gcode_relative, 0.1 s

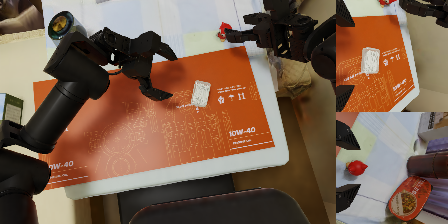R 547 -259 109, 61 30 -73, 44 -90 0, 71. L 405 -42 102, -17 -69 -71, -96 28 -4, 107. Camera 170 20 774, 20 -3 -98, -16 -99 0

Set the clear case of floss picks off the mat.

T1 G91 G1 X-0.2 Y-0.2 Z-0.6 A-0.1 B0.0 C0.0 S71.8
T2 G91 G1 X-5.2 Y-10.2 Z-5.7 A0.8 B0.5 C-1.6 S107.8
